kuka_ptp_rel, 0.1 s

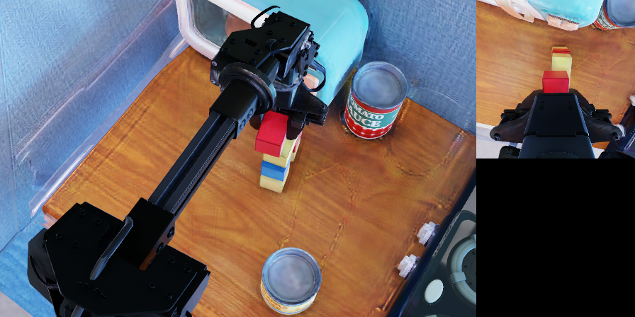R joints 9 26 -16 0 78 -9, 398 68 134, 1 0 -100, 32 -95 0, 29. Camera 105 -104 781, 32 25 -91, 61 -79 0

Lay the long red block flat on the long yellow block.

PTP_REL {A1 0.00, A2 0.77, A3 -0.44, A4 -0.11, A5 -0.72, A6 0.39}
GRIP(16.6)
